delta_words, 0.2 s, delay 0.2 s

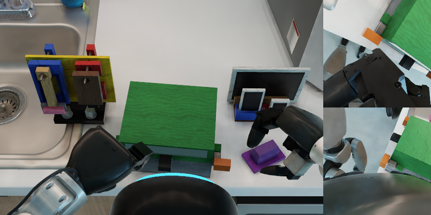R 148 652 378, -76 62 -18, -33 -13 94, 39, tips -43 60 122, -41 106 117, -61 44 48. L -73 665 353, 29 95 13, 84 -32 44, 36, tips 40 64 123, 41 107 117, 60 45 48. Camera 757, -1 81 59, 100 2 0

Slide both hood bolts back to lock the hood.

R left 9 down 8 near 1 tipnear 3 cw 5 tipleft 3 close 3t500499500i500500500 L left 29 up 8 away 11 tipnear 13 ccw 10 tipright 11 close 2t500501500i500500500
